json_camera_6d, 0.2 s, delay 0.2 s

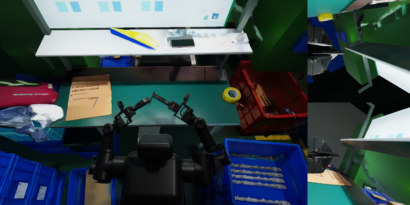R 9 -45 1139, -84 -50 21, 14 17 97, 8. L -43 -18 1146, 83 -56 -2, -14 -18 -97, 24. Camera 1182, 0 -51 -86
{"right": {"position": [0.009, -0.045, 1.139], "rotation": [0.520, -0.851, 0.076, 0.142, 0.174, 0.974], "gripper": 0.008}, "left": {"position": [-0.043, -0.018, 1.146], "rotation": [-0.537, -0.812, 0.229, -0.143, -0.180, -0.973], "gripper": 0.024}}

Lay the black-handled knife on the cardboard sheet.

{"right": {"position": [0.009, -0.045, 1.139], "rotation": [0.520, -0.851, 0.073, 0.143, 0.172, 0.975], "gripper": 0.000}, "left": {"position": [-0.030, -0.023, 1.143], "rotation": [-0.537, -0.812, 0.227, -0.144, -0.177, -0.974], "gripper": 0.024}}
